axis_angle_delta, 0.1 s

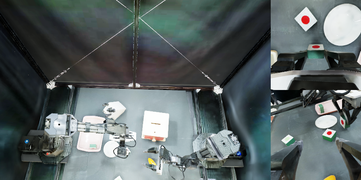R -63 -68 105, 13 97 -22, 97 -17 -19, 59. L 55 56 42, 0 3 -100, -2 100 3, 36. Camera -216 -2 1261, 44 -1 -90, 2 -100 2

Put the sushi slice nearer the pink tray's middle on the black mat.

right position: 0.0 0.0 0.0; rotation: 0.83 -0.55 0.05 0.1
left position: -0.2 -0.4 -0.8; rotation: -0.98 -0.09 -0.19 0.6; gripper: 1.9
